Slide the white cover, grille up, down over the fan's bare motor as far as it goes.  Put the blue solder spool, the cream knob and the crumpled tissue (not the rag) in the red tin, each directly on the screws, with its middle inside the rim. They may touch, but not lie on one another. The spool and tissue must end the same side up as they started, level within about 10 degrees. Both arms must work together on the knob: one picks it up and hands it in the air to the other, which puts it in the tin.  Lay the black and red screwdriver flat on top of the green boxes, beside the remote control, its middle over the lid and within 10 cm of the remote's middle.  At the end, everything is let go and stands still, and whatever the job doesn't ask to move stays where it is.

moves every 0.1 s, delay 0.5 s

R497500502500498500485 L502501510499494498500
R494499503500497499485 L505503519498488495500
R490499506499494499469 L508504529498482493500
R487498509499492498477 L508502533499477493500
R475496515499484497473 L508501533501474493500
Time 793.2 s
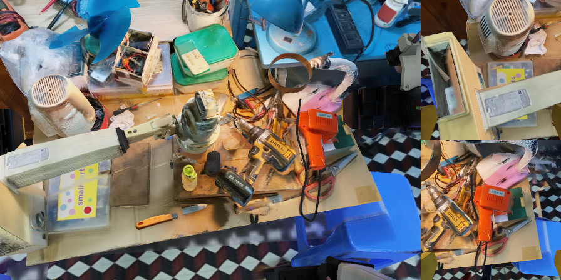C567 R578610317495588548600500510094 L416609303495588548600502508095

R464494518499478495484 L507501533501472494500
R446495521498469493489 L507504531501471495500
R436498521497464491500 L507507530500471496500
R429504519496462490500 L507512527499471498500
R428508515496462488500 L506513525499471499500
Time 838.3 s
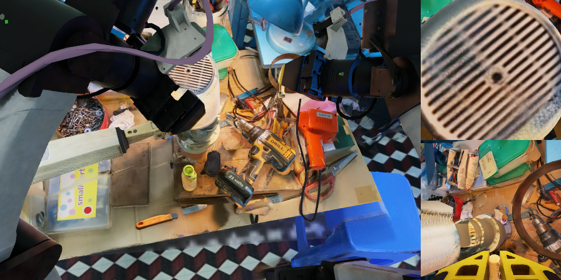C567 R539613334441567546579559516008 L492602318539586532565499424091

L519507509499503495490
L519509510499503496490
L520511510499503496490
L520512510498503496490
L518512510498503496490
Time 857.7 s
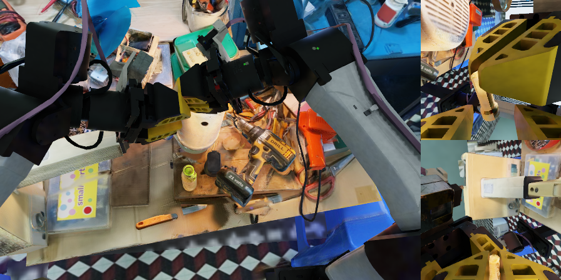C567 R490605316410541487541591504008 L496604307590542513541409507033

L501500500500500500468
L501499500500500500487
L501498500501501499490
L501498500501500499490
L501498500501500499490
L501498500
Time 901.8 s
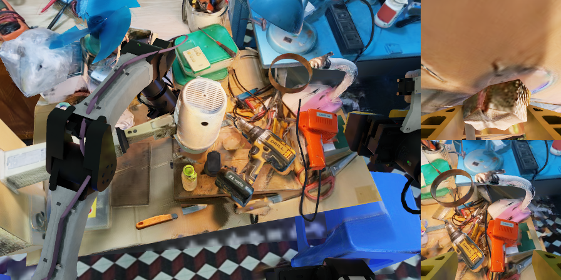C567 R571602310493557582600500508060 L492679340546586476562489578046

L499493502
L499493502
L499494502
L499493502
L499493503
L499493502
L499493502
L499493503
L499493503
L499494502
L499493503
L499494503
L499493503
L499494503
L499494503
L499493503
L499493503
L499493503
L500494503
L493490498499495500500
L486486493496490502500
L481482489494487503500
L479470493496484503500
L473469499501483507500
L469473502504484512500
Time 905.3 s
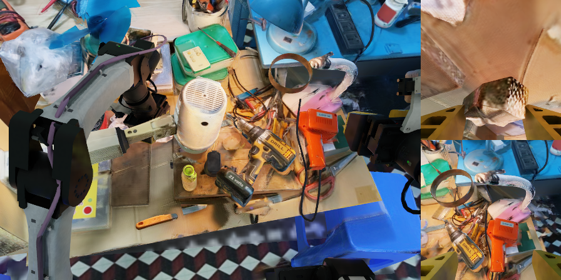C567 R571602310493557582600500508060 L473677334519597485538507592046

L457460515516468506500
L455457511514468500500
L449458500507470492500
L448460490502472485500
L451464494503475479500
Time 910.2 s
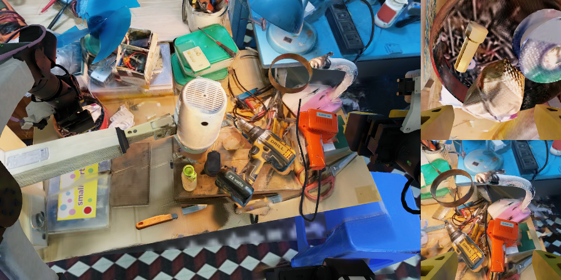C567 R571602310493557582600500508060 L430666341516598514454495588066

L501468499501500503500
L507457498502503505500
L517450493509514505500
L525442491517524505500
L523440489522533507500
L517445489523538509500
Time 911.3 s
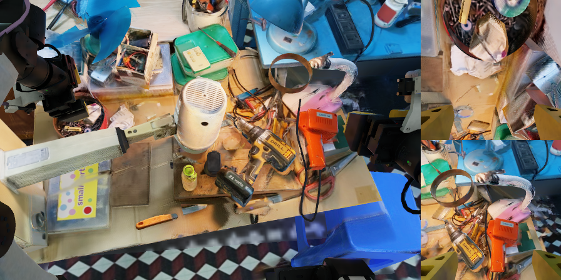C567 R571602310493557582600500508060 L435643340515595528472477593066

L482467479519540528500
L481471478517539530500
L480475475515538532500
L480478473514537535500
L480479472513537537500
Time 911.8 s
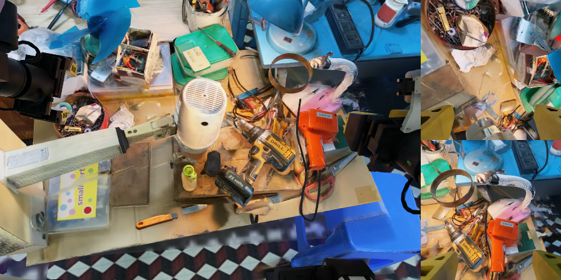C567 R571602310493557582600500508060 L436627332515589542523455586066

L480480471511536538500
L480481471510535539500
L481485471509533540505
L483487471507532540505
L487491483505523530500
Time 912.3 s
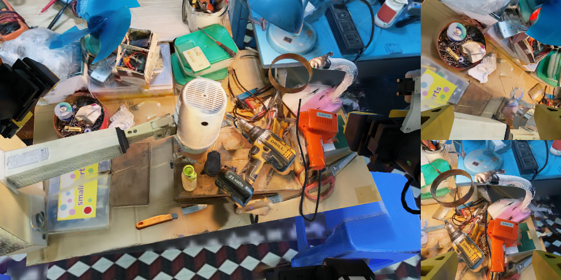C567 R571602310493557582600500508060 L430615321509583555571456555066

L490495495503514520500
L493501504501508511500
L494504507500504507500
L494502507500502505500
L494502507501501504500
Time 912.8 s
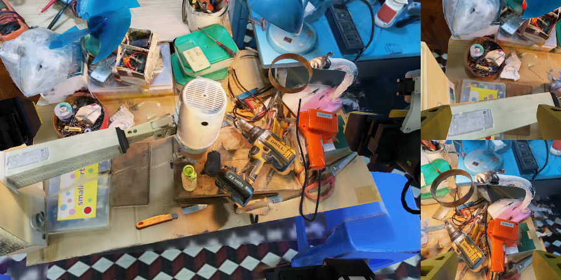C567 R571602310493557582600500508060 L425607307499577564598487517070

L495502508501501503500
L495501508501500503500
L495500508501500503500
L495500508501500503500
L495500508
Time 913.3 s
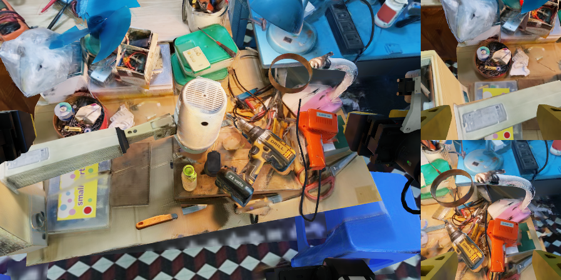C567 R571602310493557582600500508060 L424606305497576565600497507070

L495500508
L495500508501500503500
L495500508
L495500508501500503500
L495499508502500503500
L496499507502500502500
L496499507
L496499507
L496499507
L496499507502500502500
L497499507502500502500
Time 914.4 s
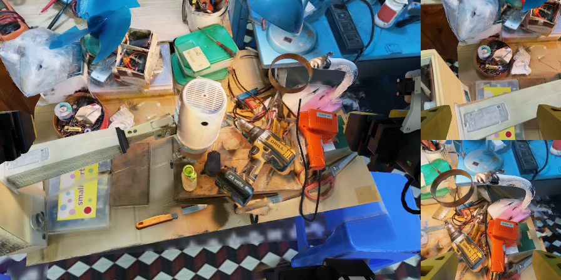C567 R571602310493557582600500508060 L424607305497576564600498507070

L497499507502500502500
L497499507502500502500
L497499507
L497499507
L497499507
L497499507
L497499507
L497499507
L498499506
L499499504
L499499502
L499499502
hold
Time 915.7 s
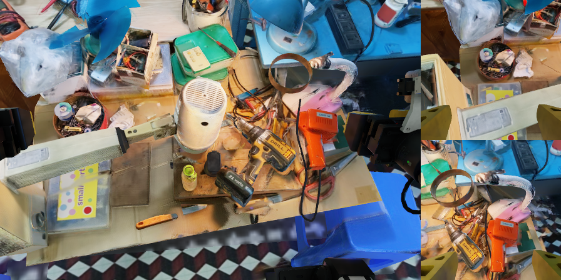C567 R571602310493557582600500508060 L423607306496576565600499508070

done
